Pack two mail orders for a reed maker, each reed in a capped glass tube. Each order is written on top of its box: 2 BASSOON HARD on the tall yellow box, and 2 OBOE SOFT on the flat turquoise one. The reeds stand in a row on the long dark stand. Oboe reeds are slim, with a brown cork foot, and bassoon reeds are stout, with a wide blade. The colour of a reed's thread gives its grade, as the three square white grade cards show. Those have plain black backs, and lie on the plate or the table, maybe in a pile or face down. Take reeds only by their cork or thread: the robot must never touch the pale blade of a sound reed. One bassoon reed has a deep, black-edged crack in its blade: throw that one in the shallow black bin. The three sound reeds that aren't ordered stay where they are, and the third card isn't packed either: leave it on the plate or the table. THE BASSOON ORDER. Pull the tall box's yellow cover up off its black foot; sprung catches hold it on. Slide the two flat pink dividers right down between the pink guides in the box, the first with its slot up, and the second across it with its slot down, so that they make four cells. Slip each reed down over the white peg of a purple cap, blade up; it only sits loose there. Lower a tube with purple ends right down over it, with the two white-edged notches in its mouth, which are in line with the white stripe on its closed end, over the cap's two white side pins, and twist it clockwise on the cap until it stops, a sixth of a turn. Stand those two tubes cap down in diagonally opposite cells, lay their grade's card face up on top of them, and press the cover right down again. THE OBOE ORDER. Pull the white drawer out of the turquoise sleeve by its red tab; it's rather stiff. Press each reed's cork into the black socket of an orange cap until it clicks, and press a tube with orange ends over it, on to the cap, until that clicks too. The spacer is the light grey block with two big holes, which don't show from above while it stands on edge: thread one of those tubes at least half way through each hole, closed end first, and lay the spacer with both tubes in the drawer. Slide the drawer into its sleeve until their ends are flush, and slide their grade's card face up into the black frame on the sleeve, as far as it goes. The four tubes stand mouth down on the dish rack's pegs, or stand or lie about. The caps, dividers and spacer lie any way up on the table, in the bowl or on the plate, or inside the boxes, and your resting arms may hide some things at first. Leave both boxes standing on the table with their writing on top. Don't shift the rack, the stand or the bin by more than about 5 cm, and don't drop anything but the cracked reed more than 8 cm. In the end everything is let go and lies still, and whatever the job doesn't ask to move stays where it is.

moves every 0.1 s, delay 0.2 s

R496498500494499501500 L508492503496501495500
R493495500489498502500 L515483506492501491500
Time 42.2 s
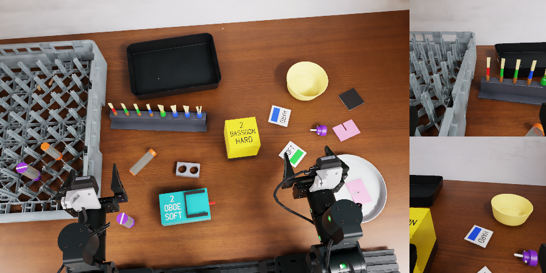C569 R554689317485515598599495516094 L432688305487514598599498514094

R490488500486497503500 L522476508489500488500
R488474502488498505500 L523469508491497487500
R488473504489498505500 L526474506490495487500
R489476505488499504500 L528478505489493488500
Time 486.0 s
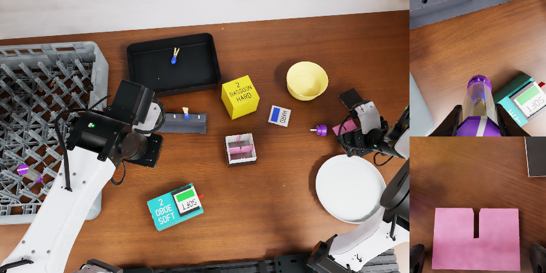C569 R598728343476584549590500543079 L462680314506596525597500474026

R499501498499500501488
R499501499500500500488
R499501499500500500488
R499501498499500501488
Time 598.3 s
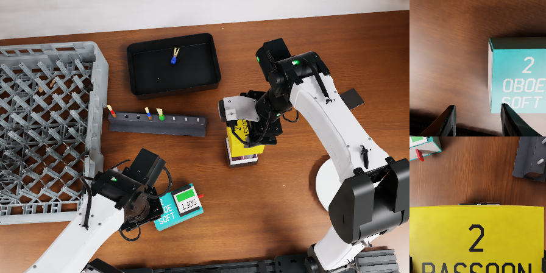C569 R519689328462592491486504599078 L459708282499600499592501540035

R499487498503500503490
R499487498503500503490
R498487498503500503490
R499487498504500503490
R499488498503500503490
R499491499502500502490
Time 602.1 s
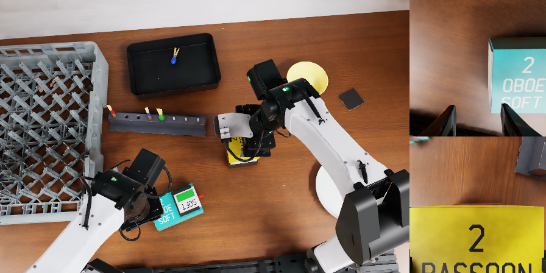C569 R517698326465594501485494599078 L459708282499600499592501540035

R500505499
R500506499
R500505500
R500505500
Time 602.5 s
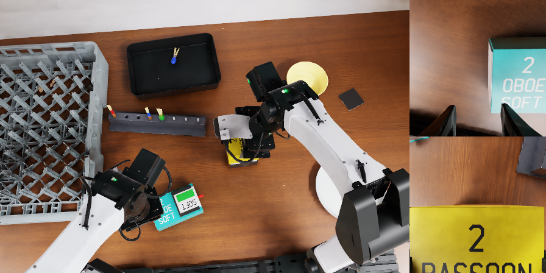C569 R517700326465594501485493599078 L459708282499600499592501540035

R501504500
R502504501
R503503502
R504503503
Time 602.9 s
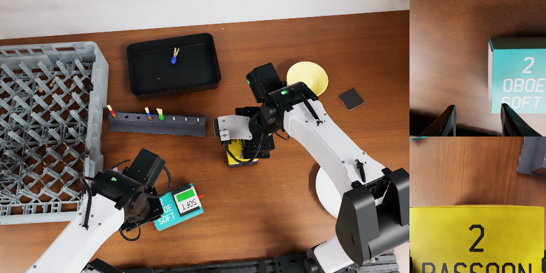C569 R517700326465594501485493599078 L459708282499600499592501540035

R504503504
R504503504
R504504504498500500490
R504505505497500501490
R505506506496500502490
R505507506495500503490
R503505506495499504490
R501504506495499505490
R501504506496499504490
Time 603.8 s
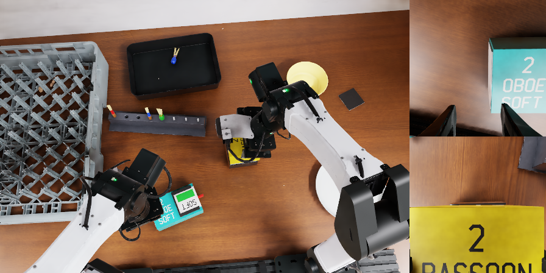C569 R518702326464593499486496599078 L459708282499600499592501540035

R501505506496499504490
R500507505496499503490
R500508505496500503490
R500509504497500503490
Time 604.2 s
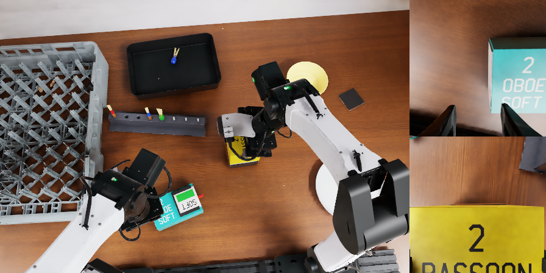C569 R518703327462592497486498599078 L459708282499600499592501540035

R500509503497500503490
R500509502497500503490
R500512501497500502490
R501514501497500502490
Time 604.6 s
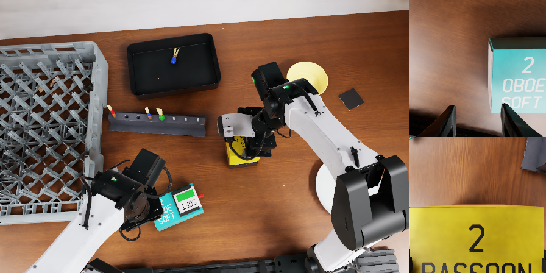C569 R518704327462592496486499599078 L459708282499600499592501540035

R501513501497499502490
R501515501497499502490
R501517501497499502490
R501516500497499502490
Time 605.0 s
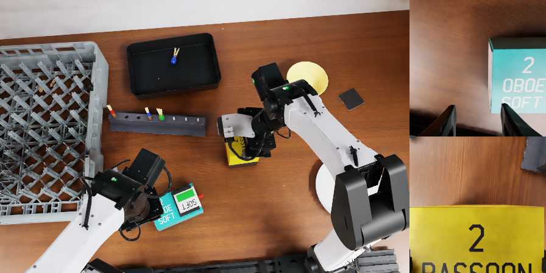C569 R518705327461592496486498599078 L459708282499600499592501540035

R502513500496499501490
R502511499496499501490
R502511500496499501490
R502511500497499501490
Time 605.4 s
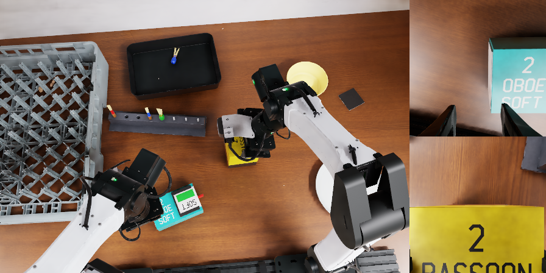C569 R518707327460592496486498599078 L459708282499600499592501540035

R502511500497499501490
R501511499497499500490
R501510499
R502510499
R502510500497499499516
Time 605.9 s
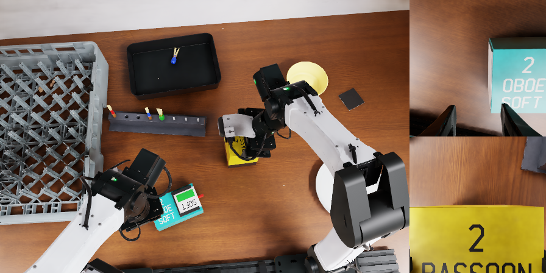C569 R518707328459591496487499599078 L459708282499600499592501540035

R502510499497499499516
R502510500497499499514
R501503500
hold
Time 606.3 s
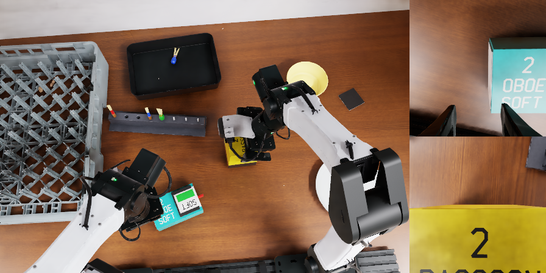C569 R518710327460592492486502599092 L459708282499600499592501540035

R500498501
R504476504504501502500
R507454508507501502500
R510444510508501503500
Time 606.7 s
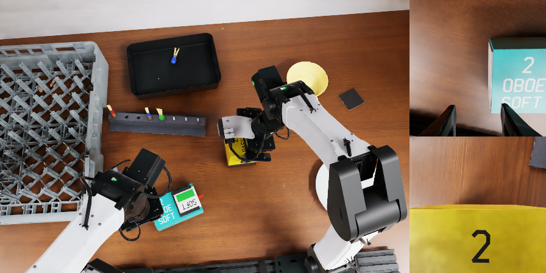C569 R519710327461592492485502599092 L459708282499600499592501540035

R510440514511501504500
R512448510508500503500
R512454506506500502500
R512461505504499502500
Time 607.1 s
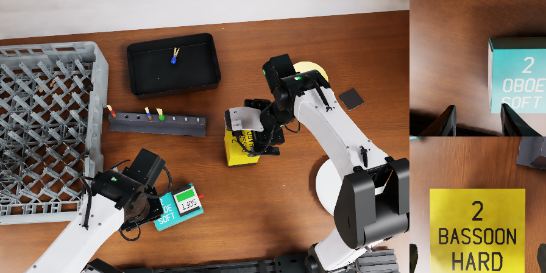C569 R523697328460592494487500599092 L459708282499600499592501540035

R512466503503499501500
R507474503503499501500
R502482504504499502500
R500487504504500502500
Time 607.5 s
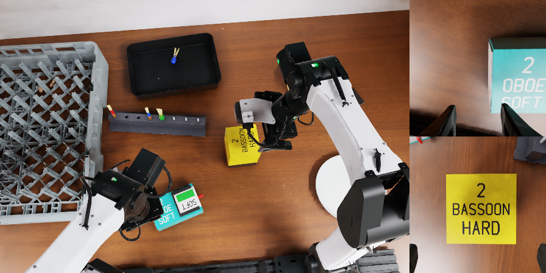C569 R527689328460592493487502599092 L459708282499600499592501540035

R500488503503500501500
R499489503503500501500
R499488503503500501500
R499491502
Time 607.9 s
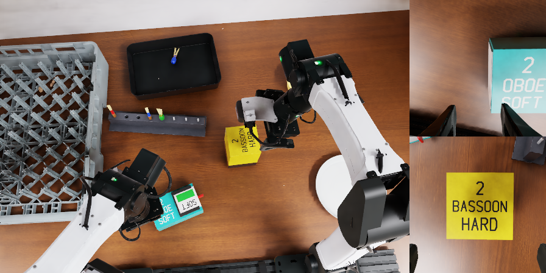C569 R528688329460592494486501599092 L459708282499600499592501540035

R500493501
R500495500
R500495500
R500496500
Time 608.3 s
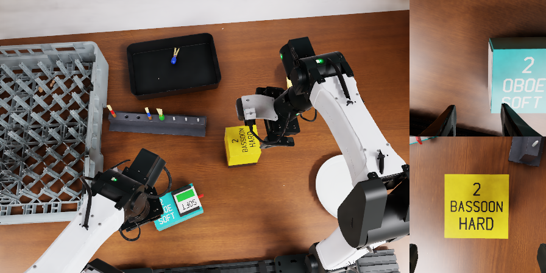C569 R527687329460591495486500599092 L459708282499600499592501540035

R500497500
hold
hold
hold
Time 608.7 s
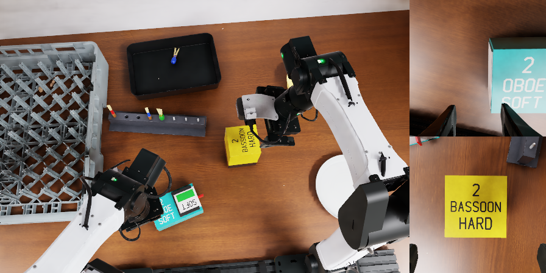C569 R527686329459591496486498599092 L459708282499600499592501540035

hold
hold
hold
hold
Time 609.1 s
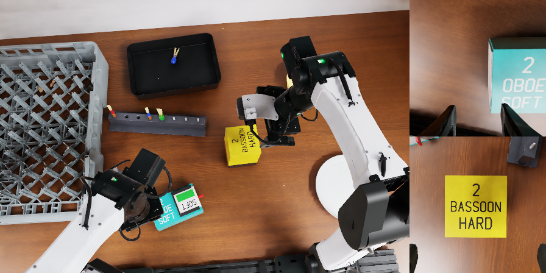C569 R527686329459591496486498599092 L459708282499600499592501540035

hold
hold
hold
hold
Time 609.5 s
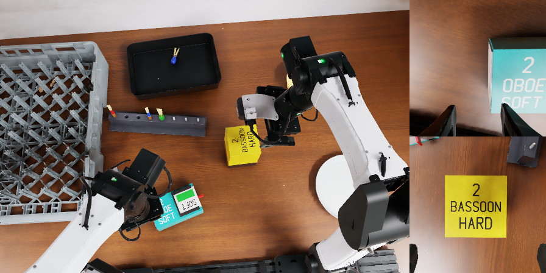C569 R527686329459591496486498599092 L459708282499600499592501540035

hold
hold
hold
hold
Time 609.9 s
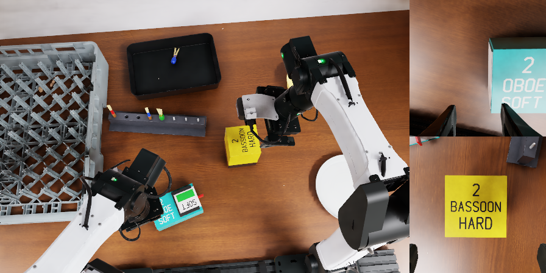C569 R527686329459591496486498599092 L459708282499600499592501540035

done
